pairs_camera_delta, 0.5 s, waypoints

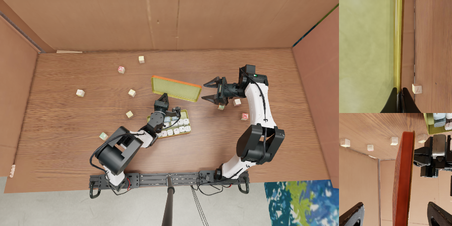R 165 -101 783, -88 -4 48, -21 92 -32, 61. L -23 -89 871, 22 -89 41, -4 41 91, 2. Camera 932, 0 -29 -96

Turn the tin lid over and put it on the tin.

R: position x=-27 y=+8 z=+18 rotation rx=-5.2 ry=-0.9 rz=+0.3 grip=-2 | L: position x=+0 y=+0 z=+0 rotation rx=-0.1 ry=+0.0 rz=+0.1 grip=-2
